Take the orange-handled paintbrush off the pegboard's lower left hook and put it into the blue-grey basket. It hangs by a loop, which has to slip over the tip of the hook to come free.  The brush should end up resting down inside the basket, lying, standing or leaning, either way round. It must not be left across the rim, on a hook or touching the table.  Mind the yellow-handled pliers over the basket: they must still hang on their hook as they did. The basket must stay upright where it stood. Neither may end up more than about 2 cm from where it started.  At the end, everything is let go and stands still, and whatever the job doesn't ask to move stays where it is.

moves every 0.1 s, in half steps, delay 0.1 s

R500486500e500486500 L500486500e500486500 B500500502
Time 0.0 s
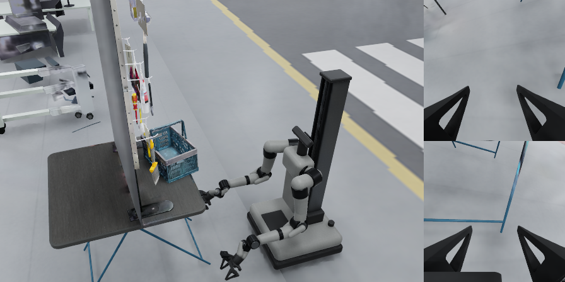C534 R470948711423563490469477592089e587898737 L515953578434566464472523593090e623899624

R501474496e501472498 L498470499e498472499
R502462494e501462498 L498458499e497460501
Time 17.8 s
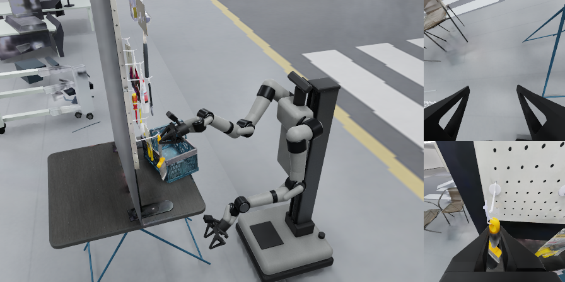C534 R439737594414526456455505589019e542758657 L494856552434566464472522593090e602803598

R513490504
R508494502
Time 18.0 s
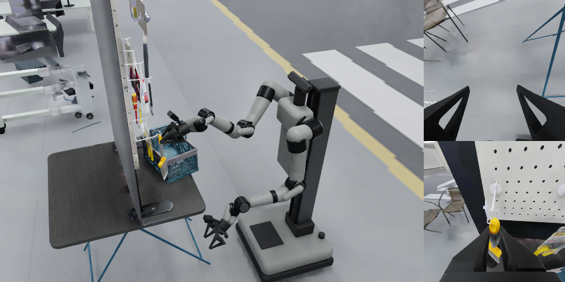C534 R441736595414526456455505589019e542759657 L494856552434566464472522593090e602803598

R504494501
R502494501
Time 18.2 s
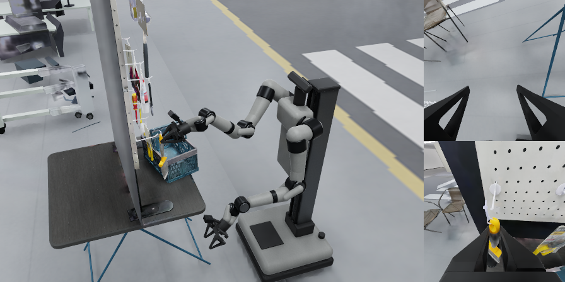C534 R441736595414526456455505589019e542759657 L494856552434566464472522593090e602803598

R503492499
R503494499
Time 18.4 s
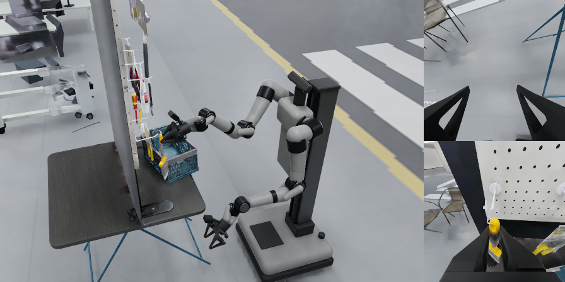C534 R441736595414526456455505589019e542759657 L494856552434566464472522593090e602803598

R503494499
R500494500
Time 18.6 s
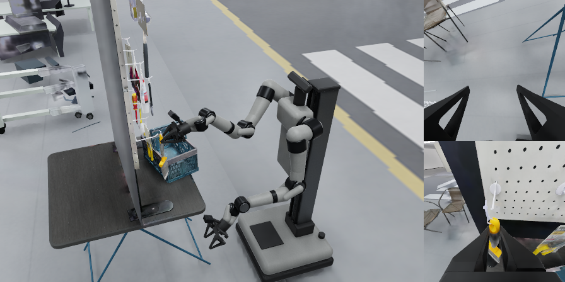C534 R441736595414526455455505589019e542760657 L494856552434566464472522593090e602803598

hold
hold
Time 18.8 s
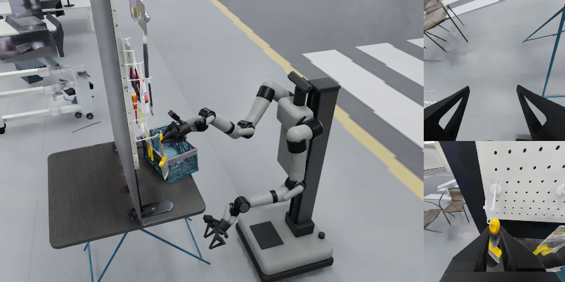C534 R441736595414526455455505589019e542760657 L494856552434566464472522593090e602803598

R502482521499494504490
R501466542498490506490
R500444573499482508490
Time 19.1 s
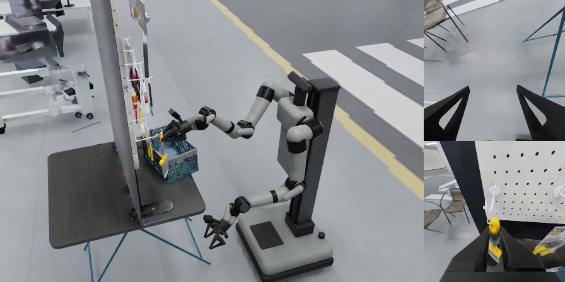C534 R442732599415523452452505588019e541761660 L494856552434566464472522593090e602803598

R502432591503476509490
R498414611502476513490
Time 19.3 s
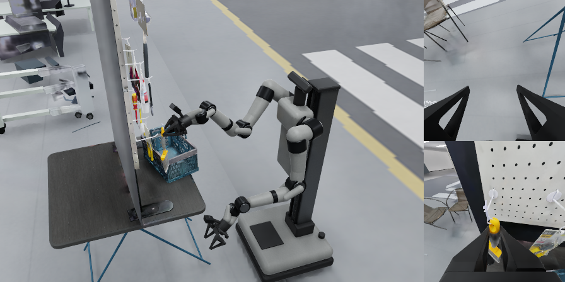C534 R443727606420522444444504583019e537763667 L494856552434566464471522593090e602803598

R500412611502476513490
R502426616502476513490
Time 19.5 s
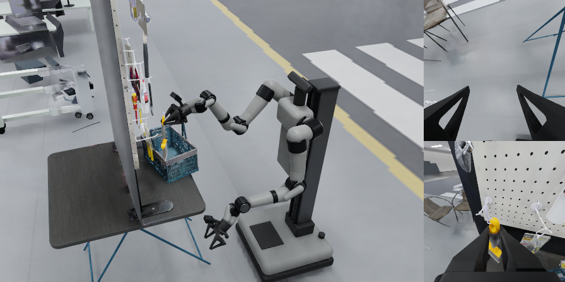C534 R443719617425519437436501577019e533762677 L494856552434566464471522593090e602803598

R502434623502476513490
R501454628503476509490
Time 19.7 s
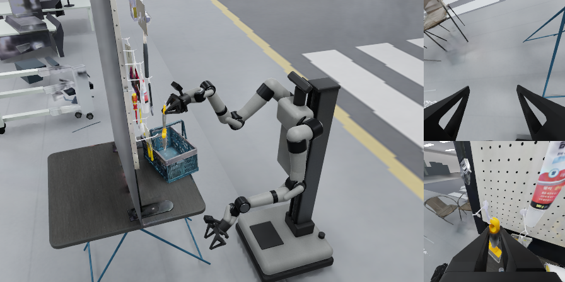C534 R443712629430515430429498570019e530761688 L494856552434566464471522593090e602803598

R501464633503476509490
R504474632501474511490
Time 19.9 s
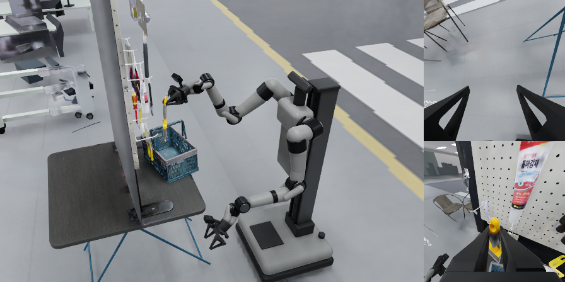C534 R444709642437515424423497564019e528760699 L494856552434566464471522593090e602803598

R505484634501476511490
R503500635502476507490
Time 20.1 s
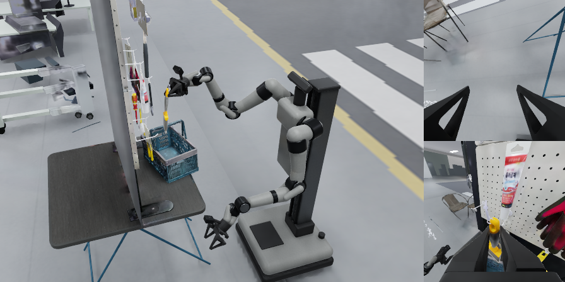C534 R445705655444511418417493556019e529759711 L494856552434566464471522593090e602803598

R501506635501476504490
R500506637501476504490
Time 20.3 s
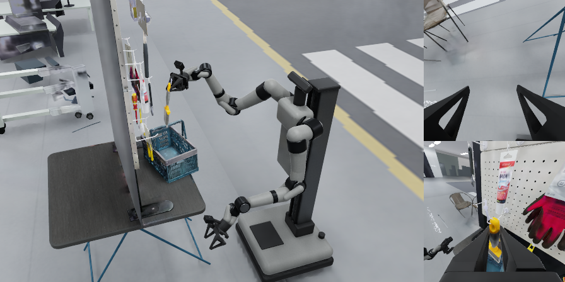C534 R445706669451510413413491548019e531758720 L494856552434566464471522593090e602803598

R504504636500476506490
R504512625500478506490
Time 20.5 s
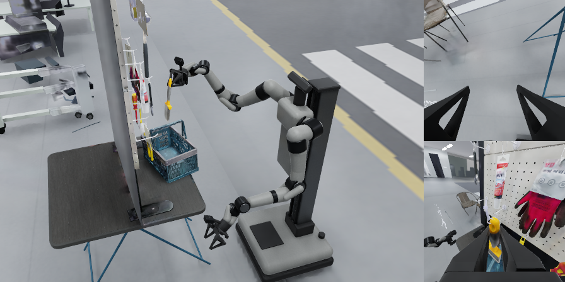C534 R446706682459509409409489540019e533757727 L494856552434566464471522593090e602803598

R503520614500480506490
R500546584501484504490
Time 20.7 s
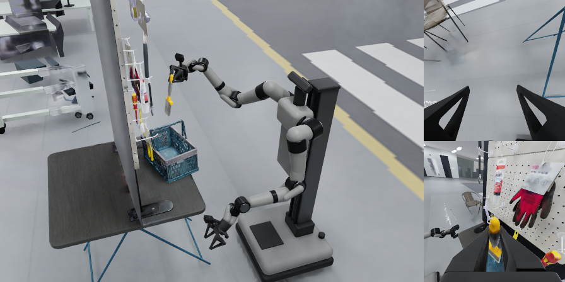C534 R446708694466508406406487533019e535755732 L494856552434566464471522593090e602803598

R498562565499488502490
R498590533500492500490e527532526
